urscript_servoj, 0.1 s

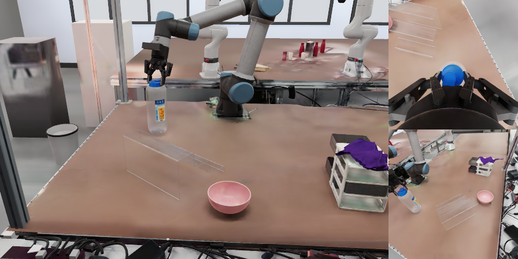R joints -257 -105 122 -120 -74 -49, 290 -357 258, 31 -14 -94, -43 -90 0, 58. Camera 1681 -124 632, -92 -4 -40, -4 100 0
servoj([-4.4802, -1.8333, 2.1363, -2.0952, -1.3002, -0.8632])
rq_move(82)

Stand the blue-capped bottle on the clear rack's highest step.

servoj([-4.4783, -1.8345, 2.1338, -2.0937, -1.3007, -0.8613])
rq_move(202)
